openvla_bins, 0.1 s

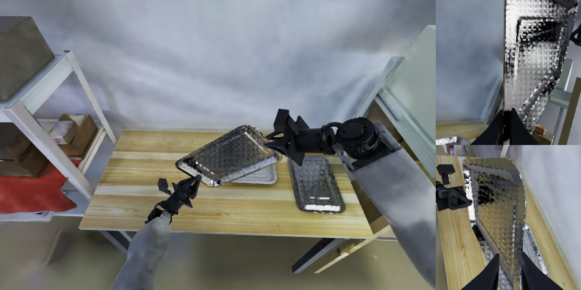R 140 -9 581, -66 1 76, 37 -87 33, 20. L -69 116 764, 68 -72 -9, 37 45 -81, 6. Base. Camera 880, 0 -66 -75

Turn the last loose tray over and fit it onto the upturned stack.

131 127 126 128 128 128 58 128 128 129 128 128 128 0 128 128 128
